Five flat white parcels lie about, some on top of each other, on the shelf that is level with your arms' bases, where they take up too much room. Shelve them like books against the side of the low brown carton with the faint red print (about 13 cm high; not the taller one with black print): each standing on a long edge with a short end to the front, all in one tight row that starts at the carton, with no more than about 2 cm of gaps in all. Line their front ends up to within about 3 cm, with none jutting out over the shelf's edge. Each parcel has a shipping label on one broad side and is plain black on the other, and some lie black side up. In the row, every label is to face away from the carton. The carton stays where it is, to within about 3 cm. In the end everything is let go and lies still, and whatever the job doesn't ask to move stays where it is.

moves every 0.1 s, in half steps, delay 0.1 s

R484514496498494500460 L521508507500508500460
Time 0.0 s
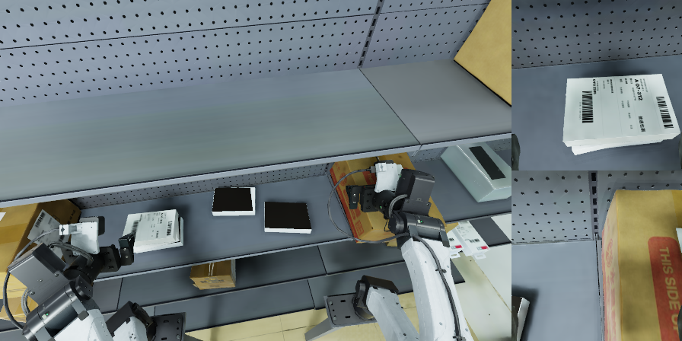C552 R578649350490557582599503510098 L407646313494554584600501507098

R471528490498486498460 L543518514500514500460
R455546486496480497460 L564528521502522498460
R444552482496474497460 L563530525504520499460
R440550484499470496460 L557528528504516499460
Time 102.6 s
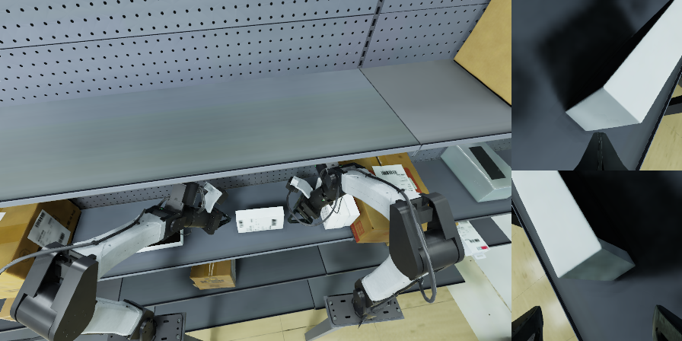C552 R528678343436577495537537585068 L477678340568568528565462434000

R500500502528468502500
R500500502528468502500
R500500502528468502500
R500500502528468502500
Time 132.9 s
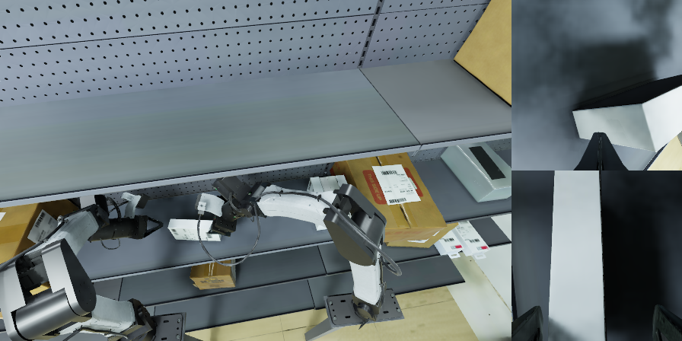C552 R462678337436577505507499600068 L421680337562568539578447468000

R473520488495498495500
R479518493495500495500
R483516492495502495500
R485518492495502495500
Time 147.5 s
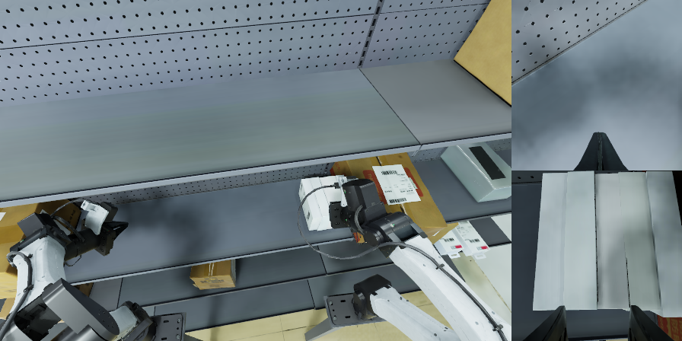C552 R559661339494575566600500509039 L402664330540562567586499450000

done
